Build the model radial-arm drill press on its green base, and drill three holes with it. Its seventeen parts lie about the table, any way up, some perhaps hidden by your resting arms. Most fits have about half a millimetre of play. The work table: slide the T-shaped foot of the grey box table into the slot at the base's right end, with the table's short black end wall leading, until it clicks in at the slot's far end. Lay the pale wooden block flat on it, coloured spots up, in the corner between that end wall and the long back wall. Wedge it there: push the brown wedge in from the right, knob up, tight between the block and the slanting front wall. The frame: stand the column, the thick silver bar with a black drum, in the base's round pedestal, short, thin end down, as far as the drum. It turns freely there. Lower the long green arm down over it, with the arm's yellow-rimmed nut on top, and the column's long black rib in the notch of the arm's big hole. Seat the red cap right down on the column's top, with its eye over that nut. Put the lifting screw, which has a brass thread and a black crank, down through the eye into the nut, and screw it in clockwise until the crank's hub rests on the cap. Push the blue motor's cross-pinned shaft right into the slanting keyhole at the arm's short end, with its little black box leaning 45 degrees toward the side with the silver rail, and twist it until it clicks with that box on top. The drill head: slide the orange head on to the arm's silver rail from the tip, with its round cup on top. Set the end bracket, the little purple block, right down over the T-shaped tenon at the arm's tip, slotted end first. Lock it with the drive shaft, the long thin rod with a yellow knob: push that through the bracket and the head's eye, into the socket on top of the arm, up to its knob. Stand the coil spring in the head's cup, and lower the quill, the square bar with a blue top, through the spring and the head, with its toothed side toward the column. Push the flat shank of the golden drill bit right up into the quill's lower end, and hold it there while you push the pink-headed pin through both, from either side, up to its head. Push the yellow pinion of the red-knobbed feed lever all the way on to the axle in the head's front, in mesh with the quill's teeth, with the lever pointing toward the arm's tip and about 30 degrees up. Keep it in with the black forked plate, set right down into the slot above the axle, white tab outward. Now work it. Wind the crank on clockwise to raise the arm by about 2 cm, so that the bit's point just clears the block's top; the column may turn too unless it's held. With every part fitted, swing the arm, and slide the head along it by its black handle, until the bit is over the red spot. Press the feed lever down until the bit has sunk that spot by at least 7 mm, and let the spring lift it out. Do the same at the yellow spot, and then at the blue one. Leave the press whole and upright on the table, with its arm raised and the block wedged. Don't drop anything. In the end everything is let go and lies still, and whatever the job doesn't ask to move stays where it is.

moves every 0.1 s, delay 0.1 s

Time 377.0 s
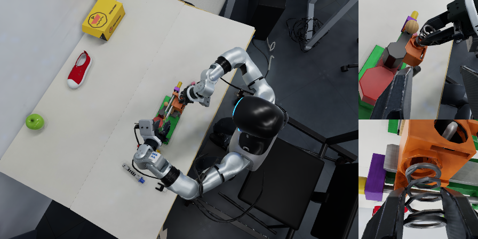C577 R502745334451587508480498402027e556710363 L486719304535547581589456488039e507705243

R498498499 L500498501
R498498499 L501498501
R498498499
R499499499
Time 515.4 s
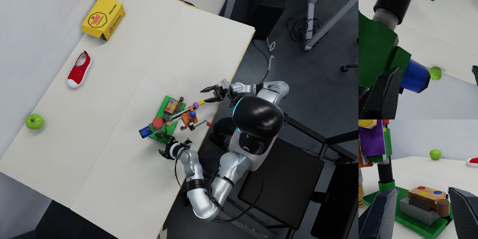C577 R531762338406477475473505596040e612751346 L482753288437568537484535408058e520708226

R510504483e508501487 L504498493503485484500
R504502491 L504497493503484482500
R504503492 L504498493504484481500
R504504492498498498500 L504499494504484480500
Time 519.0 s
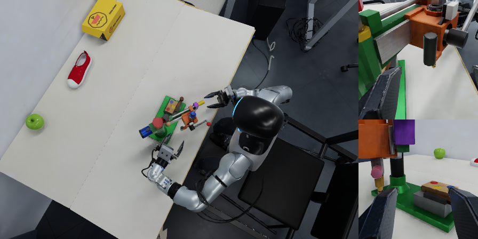C577 R533763334406477473471503596040e615752342 L498750294550516585586501449058e514728231

L501504506508498496500
L501503506508498497500
L500502504506499498500
L499500502503499499500
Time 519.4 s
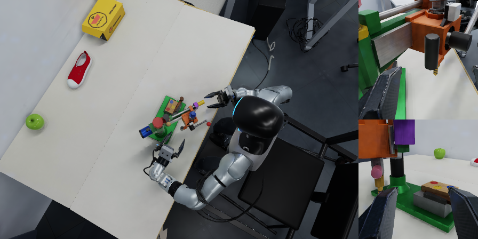C577 R533763334406477473471503596040e615752342 L499751296550508586586502450058e514731232

hold
hold
hold
hold
L502500507501499499468
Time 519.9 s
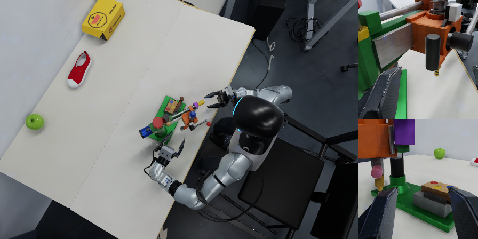C577 R533763334406477473471503596040e615752342 L499751296550507587587503450058e514732232

L506501513501499499469
L509501516501500499480
L507502510
L506502508
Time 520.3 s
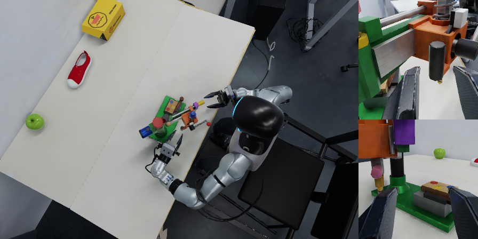C577 R533763334406477473471503596040e615752342 L501751300549505587587503451027e514733233

L506502508
L507502509
L507502508
L506503508
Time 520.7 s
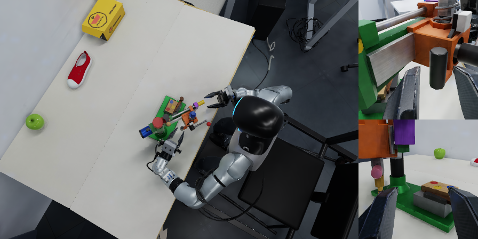C577 R533763334406477473471503596040e615752342 L502751303549505587587503451027e513733233

L506503508
L505502507
L504502504
L503501502
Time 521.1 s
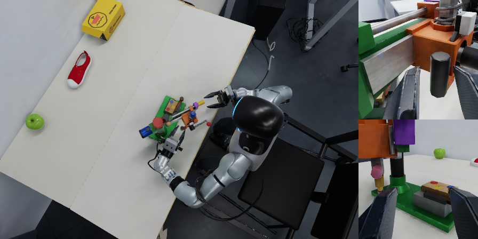C577 R533763334406477473471503596040e615752342 L503751305549505587587503451027e513733234

L502501501
L502501501
L502501500
L502501500
hold
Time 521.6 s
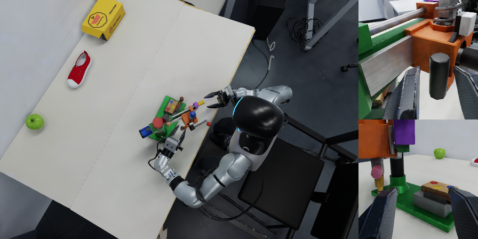C577 R533763334406477473471503596040e615752342 L504751305549505587587503451027e513733234

hold
hold
L500501500499500500494
L500501500499500500494
L500500500500500500488
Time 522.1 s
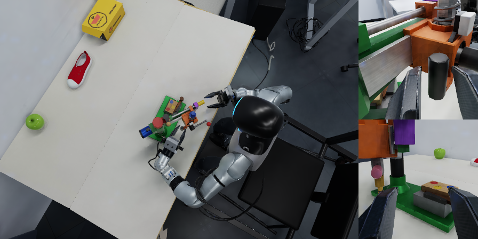C577 R533763334406477473471503596040e615752342 L504752305549506587587502450022e513733234

L499499500500500501488
L499499500500500501490
L500499500500500500492
L500499500500500500495
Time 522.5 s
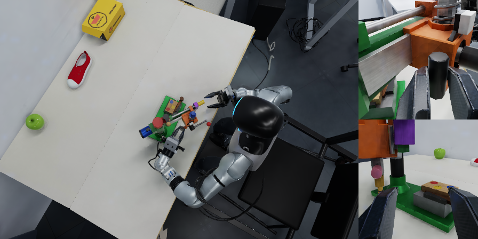C577 R533763334406477473471503596040e615752342 L504752305549506587587502450015e513733234

L500499500500500500495
L500500500500500500504
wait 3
L500500505501494500508
L500500511501488500500
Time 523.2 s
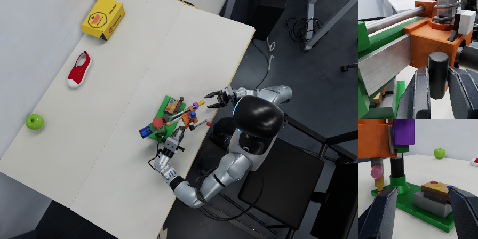C577 R533763334406477473471503596040e615752342 L504752305548506587587502452015e514733233

L500500514500484500500
L500500515500484500500
L499500514500485500500
L499500514500485500500
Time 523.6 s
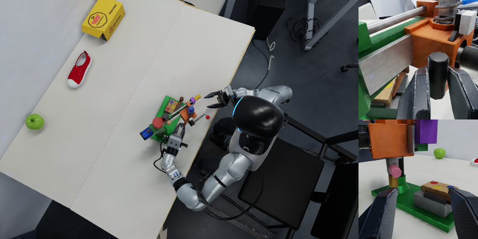C577 R533763334406477473471503596040e615752342 L503752309531506595595502469015e515732231

L498500513500485501500
L498500513500485500500
L497501513500485500500
L496501513500485500500
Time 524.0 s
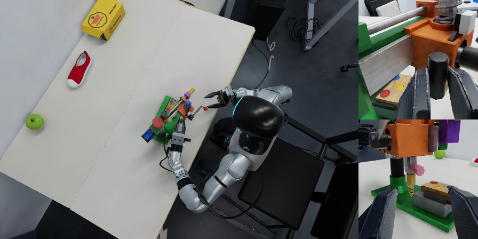C577 R533763334406477473471503596040e615752342 L502752314513506599599502487015e516732230

L496501513500485500500
L495501513500485500500
L495501512500485500500
L494501511500485500500
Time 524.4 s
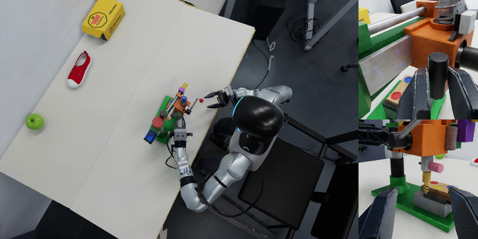C577 R533763334406477473471503596040e615752342 L500752318495507600600502505015e516733230

L494501511500485501500
L493501511500485501500
L493501511500485501500
L493501511500485500500
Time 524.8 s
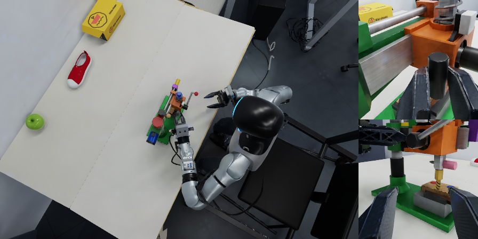C577 R533763334406477473471503596040e615752342 L497752321477506597597502523015e515736233

L493502509499486500500
L494502508499488501500
L496501506499491501500
L496501506499491501500
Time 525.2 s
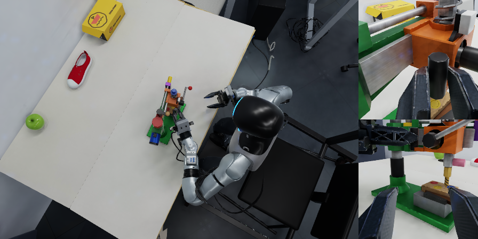C577 R533763334406477473471503596040e615752342 L494752324463507593593502537015e515740236

L495501505500491501500e502513509
L495502506500490501500e502514511
L497501504500494501500
L498501501499497501500
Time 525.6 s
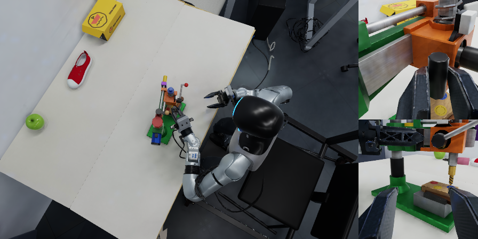C577 R533763334406477473471503596040e615752342 L493752326454507588589502546015e515743239

hold
hold
hold
hold
